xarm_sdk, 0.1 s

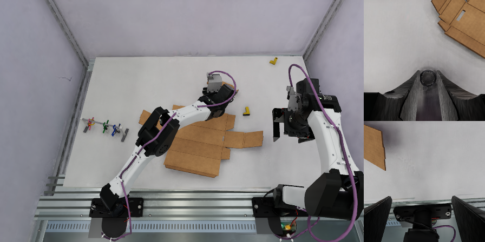R 212 -327 152, 23 -2 -97, -9 -100 0, 84. L 474 -65 22, 84 11 -54, 9 -99 -6, 23. Camera -167 21 946, 50 4 -87, 0 -100 -4
right.set_servo_cartesian([211.7, -326.9, 151.9, -179.9, -13.1, -5.2])
right.set_gripper_position(834)
left.set_servo_cartesian([473.6, -65.2, 22.3, -173.4, -57.2, -0.5])
left.set_gripper_position(228)

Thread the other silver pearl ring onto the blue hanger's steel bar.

right.set_servo_cartesian([211.8, -327.0, 151.7, -179.9, -13.1, -5.2])
right.set_gripper_position(842)
left.set_servo_cartesian([480.3, -71.3, 48.8, -178.9, -60.5, 4.6])
left.set_gripper_position(0)
